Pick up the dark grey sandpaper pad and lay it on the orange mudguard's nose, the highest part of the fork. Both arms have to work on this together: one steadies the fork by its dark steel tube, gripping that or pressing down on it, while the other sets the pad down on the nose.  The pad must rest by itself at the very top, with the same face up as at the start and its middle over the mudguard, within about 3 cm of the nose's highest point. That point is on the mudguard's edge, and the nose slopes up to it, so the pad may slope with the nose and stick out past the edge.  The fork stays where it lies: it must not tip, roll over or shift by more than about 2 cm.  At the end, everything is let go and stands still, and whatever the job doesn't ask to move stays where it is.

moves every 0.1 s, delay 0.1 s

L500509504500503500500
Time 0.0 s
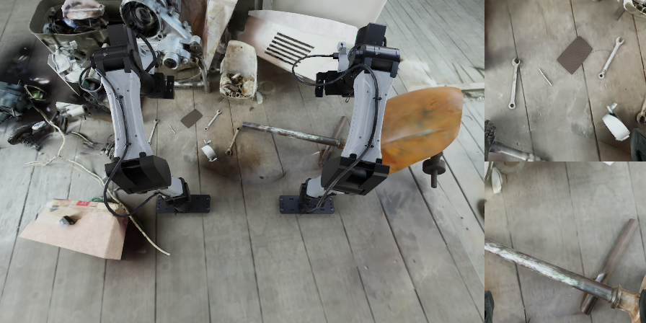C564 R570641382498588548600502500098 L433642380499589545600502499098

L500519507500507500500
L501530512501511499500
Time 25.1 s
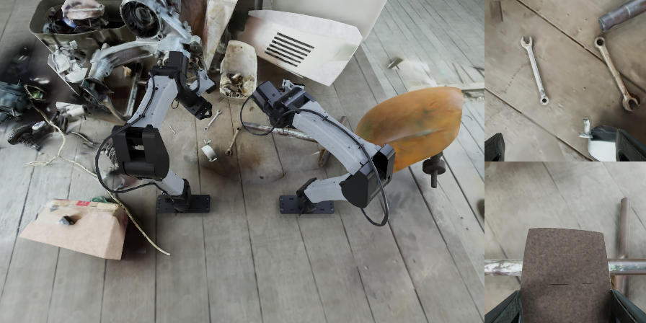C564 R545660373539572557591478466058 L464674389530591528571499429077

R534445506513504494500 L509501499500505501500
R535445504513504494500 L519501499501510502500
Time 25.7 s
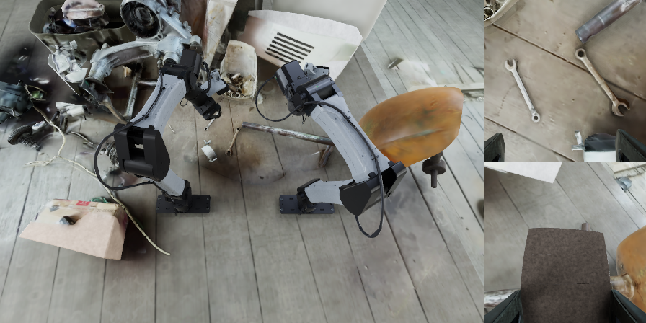C564 R560645375549565558586473457058 L475672388532591526557504418077

R537448496511507494500 L536511500500523508500
R537450493511507494500 L535511499500523508500
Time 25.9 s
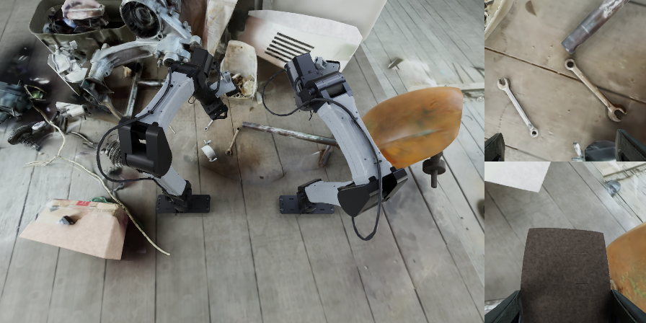C564 R566640375553563557584472454058 L482673389533591523546506411077

R538451490510508495500 L535511498500523508500
R538452488510508495500 L536512499500523509500
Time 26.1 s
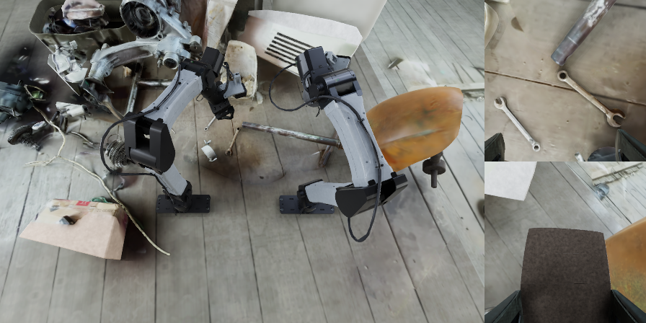C564 R572635374557562555581470450058 L488673388533592521534509406077

R538454485509509496500 L536514499500523509495
R536457483508508497500 L536517499500523509495
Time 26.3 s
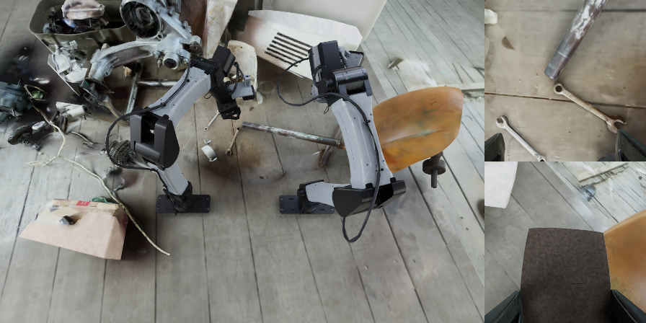C564 R579630372561560552577469445058 L495673388533593518521512403076

R534461480507509498500 L534520498500522509500
R533464478506509498500 L533522499500522509500
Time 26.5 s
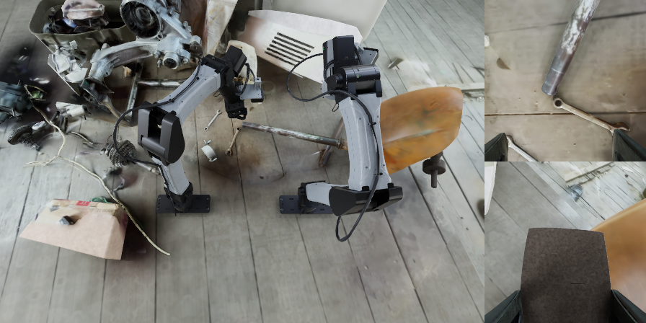C564 R585626370565559548573468440058 L502674388532593516509514401072

R532467476505509499500 L532526499500521509500
R532470476504509499500 L532529500500520509500
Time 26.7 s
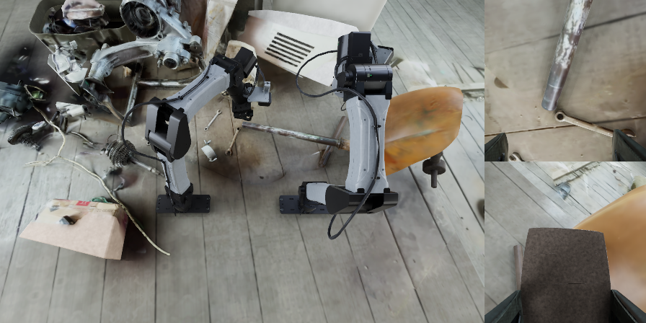C564 R591623366569559543569467435058 L508676388531594513497515401072

R530472476504509500500 L528536501499517508500
R529473477503509500500 L525540502499515507500
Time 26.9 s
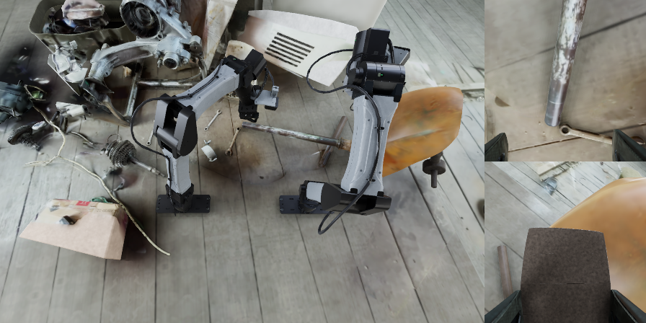C564 R597620361571560537564466431058 L514679388529595511486516402072

R527474479504508499500 L520541504500511506500
R523475482504507498500 L517538506500508504500
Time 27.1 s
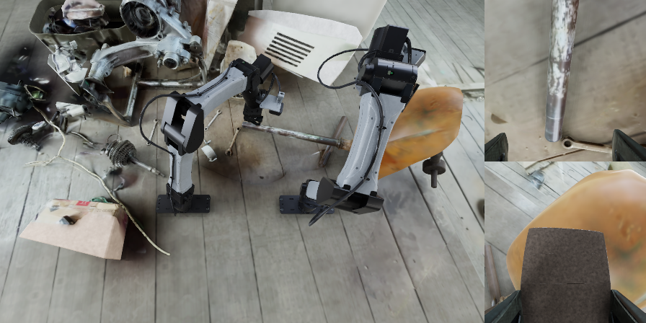C564 R603619357573562530559466427058 L518684387527596508478514403072

R518477486504505498500 L515533506501506503500
R511478493506502497500 L509526506500504502500
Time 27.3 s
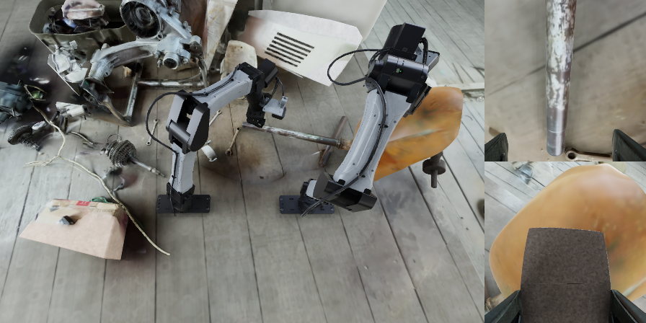C564 R607618353574563525555465425058 L521688388526596508474515405072

R509478494506501497500 L508525504500503502500
R508479494506501496500 L506525503499503503500
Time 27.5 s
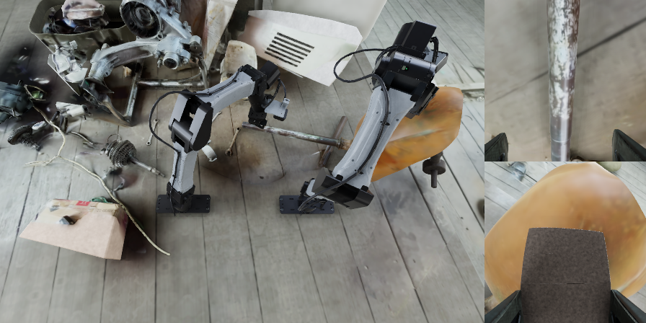C564 R609617352573564522554464424058 L522690389526596508472516405072

R509477494507502496500 L506526502499503503500
R508478496507502495500 L505527501498503503500
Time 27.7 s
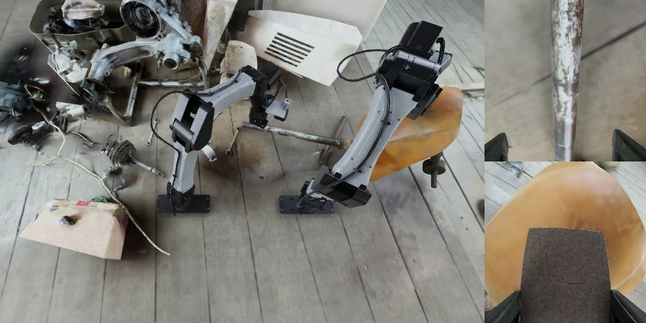C564 R611616350573565521553464423058 L523691389526596509471516406072

R507478497507502495500 L504525501498502503500
R506478497507502495500 L503524501498502503500
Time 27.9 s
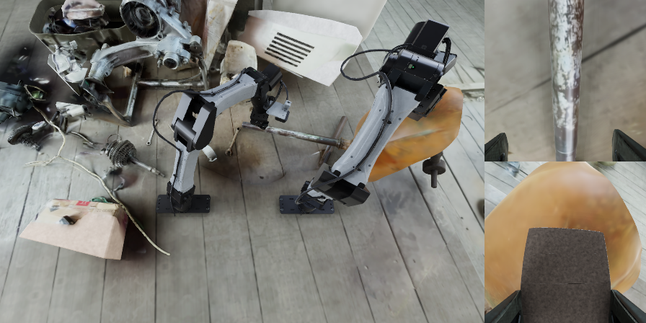C564 R612616349573565519552464423058 L524692389526596509470517406072

R507478496508502495500 L503525500498502503500
R507478496508502495500 L504525500498502503500
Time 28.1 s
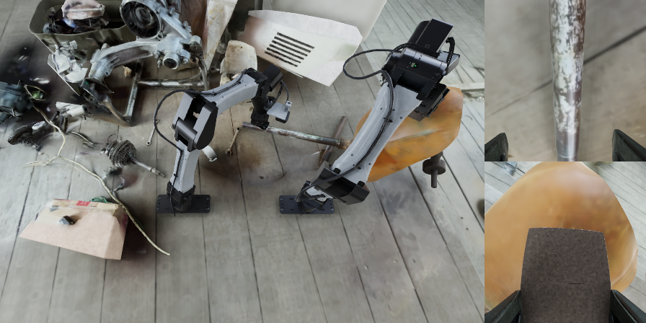C564 R613616349573566518552463422058 L525693390526596509469517406072

R504479497508501494500 L502523500498501503500
R502479501508500494500 L500521499498501503500
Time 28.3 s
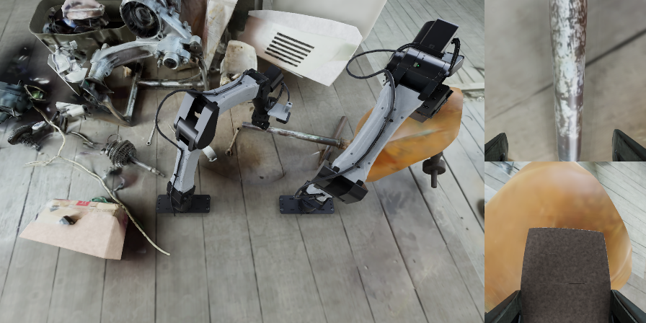C564 R615616347573566517550464422058 L526695390526596509468517407072

R501480502508500494500 L498519499497501503500
R501479501508500494500 L498518498497500503500
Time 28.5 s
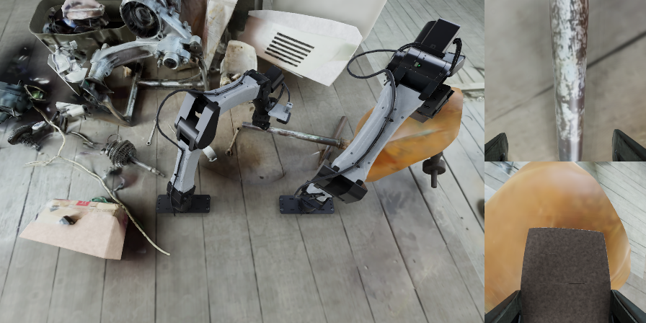C564 R615615347573566517551463422058 L526695390526596509468517407072

R501479501508500494500 L498518498497500504500
R501479501508500494500 L498518498497500504500
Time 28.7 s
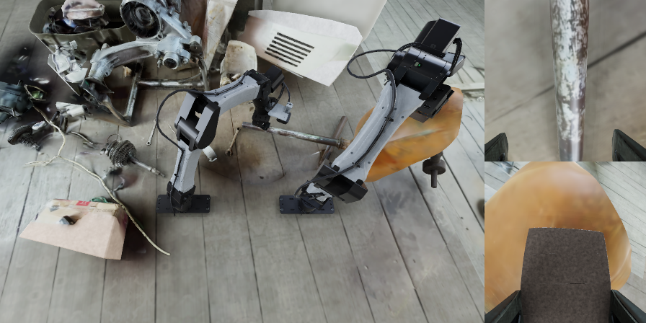C564 R615615347573566517551464422058 L526695390526596509468517407072

R501482501507500494500 L498516498497500503500
R501487502506500495500 L498510498
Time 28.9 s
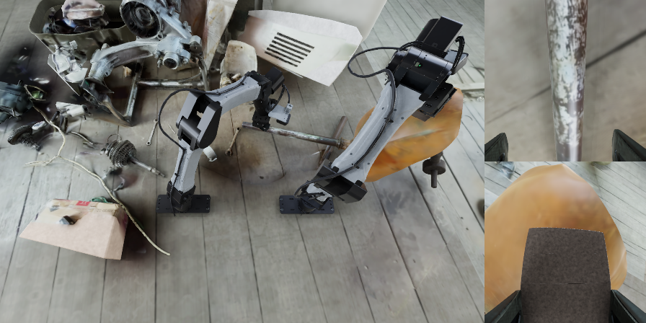C564 R615613347574564518550465421058 L526698390525597507468515407072

R501491501504500496500 L498504499
R500494500503500497500 L499501499
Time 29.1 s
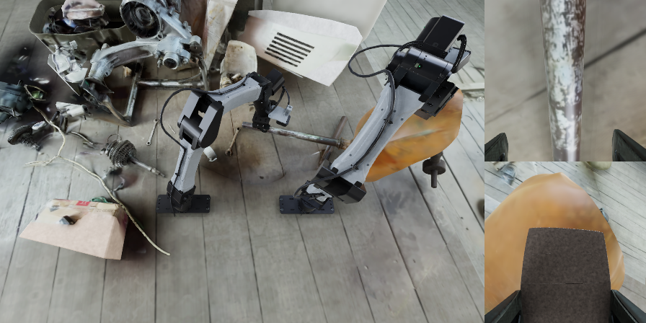C564 R615612348575562520550466420058 L526699390524597507468514407072

R500497500 L499501499
L499501499
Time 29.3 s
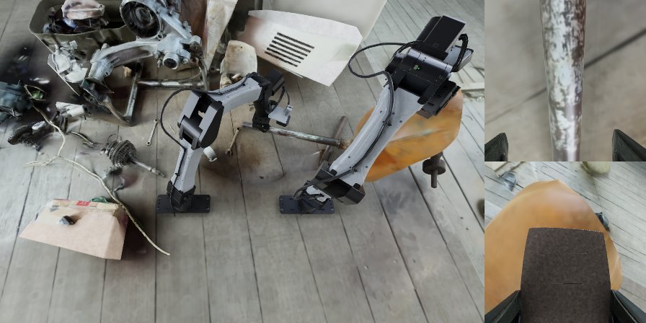C564 R615610348577561522549467419058 L526699390524597507468514407072

R501502500
R501503500
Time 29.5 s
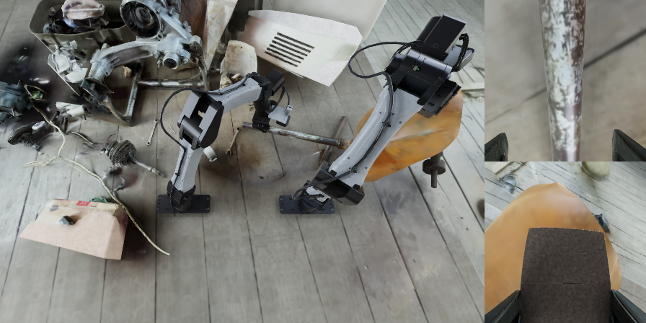C564 R615610348577560522549467419058 L526699390524597506468514406072

R501503500
R501503500
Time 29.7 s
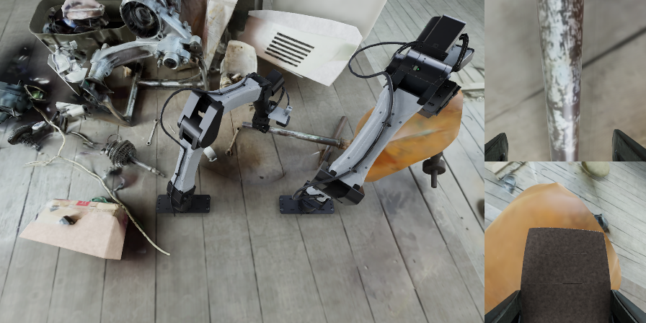C564 R615610348577560522549467419058 L526700390523597506467514406072

hold
hold
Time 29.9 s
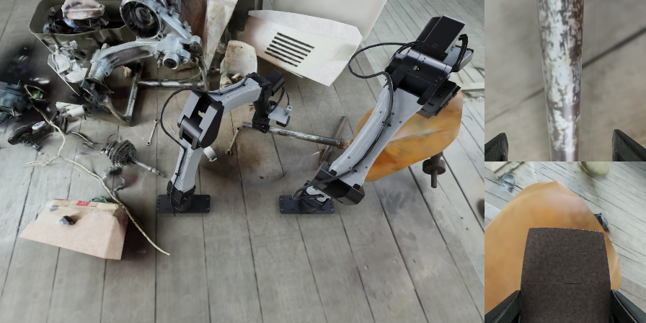C564 R615610348577560521549466419058 L526700390523597506467514406072

hold
hold
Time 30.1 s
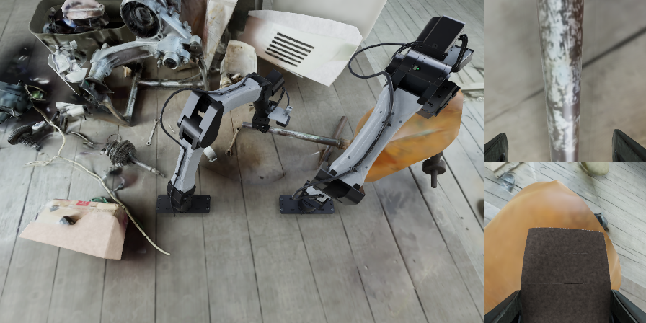C564 R615610348577560521549466419058 L526700390523597506467514406072

R507500502499501501500 L502510499
R513500504 L504521499501501500500
R522500508499501503500 L507531499
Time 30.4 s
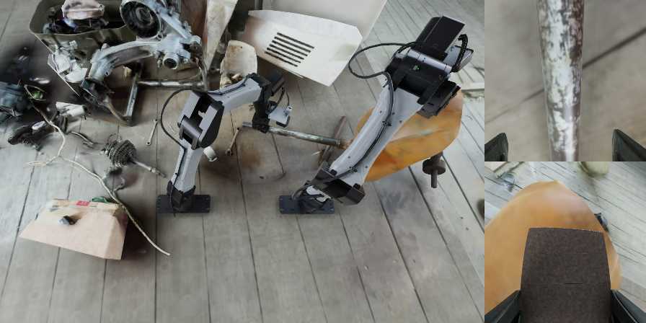C564 R616611348577561520548466419058 L526701389523597506467514406072

R526500511499500503500 L510535501
R528498514500498503500 L511529503501501500495
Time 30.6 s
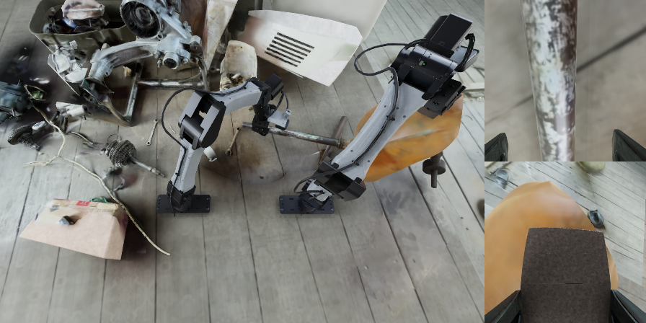C564 R620611348577562517546465419058 L526706389523597506467513407072

R527499515500497504500 L510522505501500499495
R527499515501497504500 L507511505502500499492
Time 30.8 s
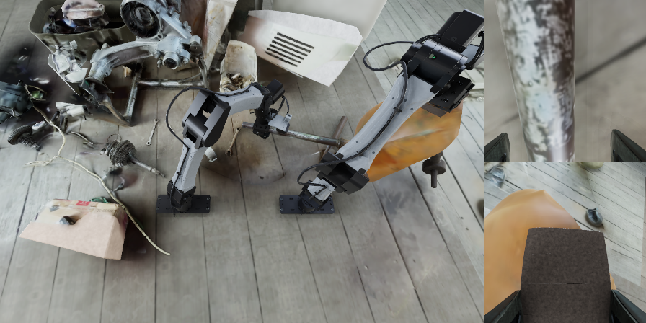C564 R625611349576563515546464419058 L527711388523597505466513407069

R524500514501497504500 L505505504502500499492
R516502511501497503500 L503503502501500500492
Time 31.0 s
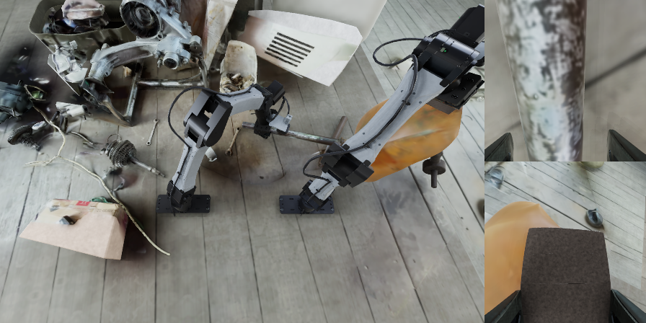C564 R630611351575564515546465419058 L528712389524597506466514407063

R512504509501498503500 L501503500500500500492
R510505507501498503500 L501503500500500501492
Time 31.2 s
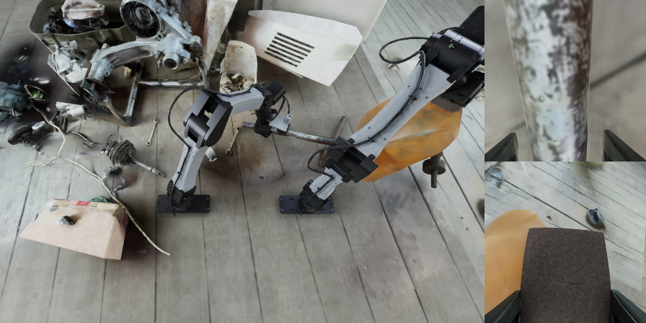C564 R633612352574566514547465419058 L528712390524597506466514407057

R511504507 L501503500500500501492
R508503506 L501503500500500501492
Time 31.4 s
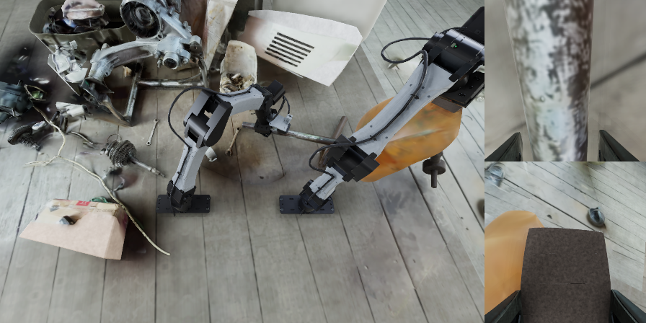C564 R634613352573567514547465419058 L528712390524597506466515407051

R505503506501498502500 L501502500500499500492
R504505505 L501500500500499500492
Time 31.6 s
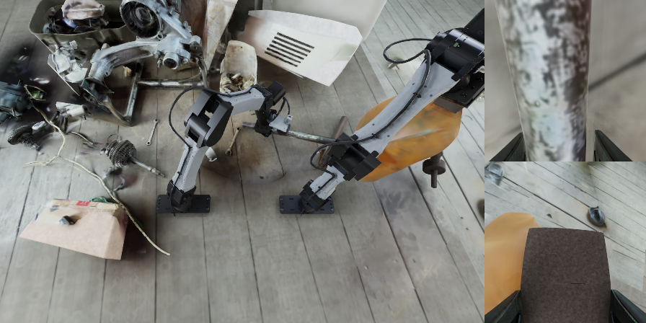C564 R636613353573567514547465419058 L528713389523597506466514407045

R504508504 L501499501501499500492
R504508504 L500499501500499500492
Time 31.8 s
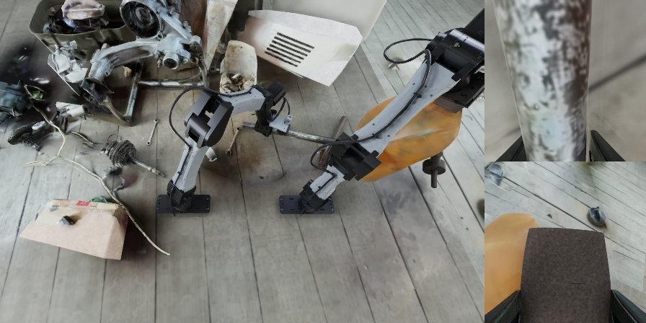C564 R636614353573567514548465419058 L528713389523597506466514407039

R502507503 L500499501500500500492
R500503502502499501500 L500499500500500500492
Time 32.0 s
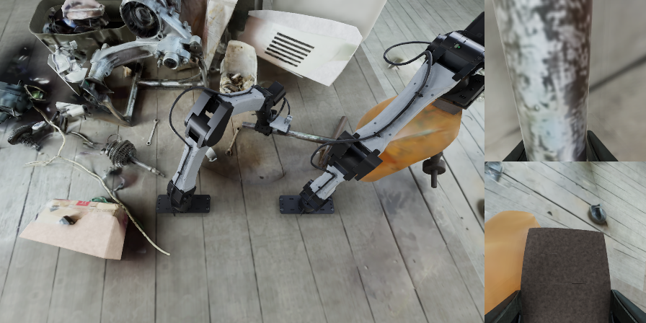C564 R637616353572568513548465420058 L528713389523597506466514407033

R500503502 L500499501500500500492
R500503502 L500499500500500500492
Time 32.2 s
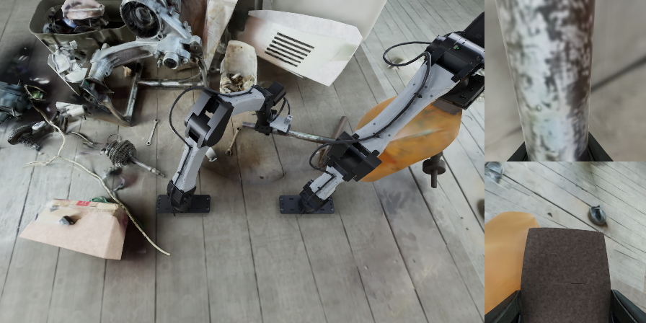C564 R637616353572568513548465419058 L529713390523597507467514407030

R500503502 L500499500500500500495
R500503502 L500499500500501500495
